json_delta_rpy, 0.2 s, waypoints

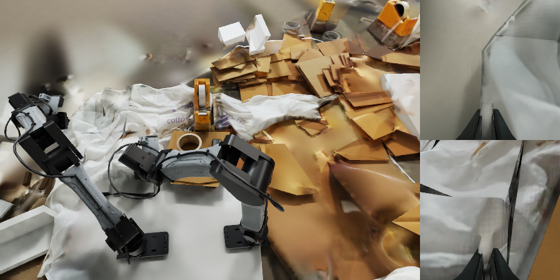R 249 151 87, 59 30 -75, 18 -95 -24, 9. L 503 509 51, 61 -8 -79, -8 -100 4, 9. Camera -185 -38 838, 56 -4 -82, -9 -100 -1

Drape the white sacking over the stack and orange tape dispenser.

{"right": {"position": {"x": 0.5, "y": 0.5, "z": 0.6}, "rotation": {"roll": 0.2, "pitch": -0.1, "yaw": -0.1}, "grip": 0.00}, "left": {"position": {"x": 0.0, "y": 0.3, "z": 15.8}, "rotation": {"roll": 0.4, "pitch": -1.5, "yaw": -0.3}, "grip": 0.00}}
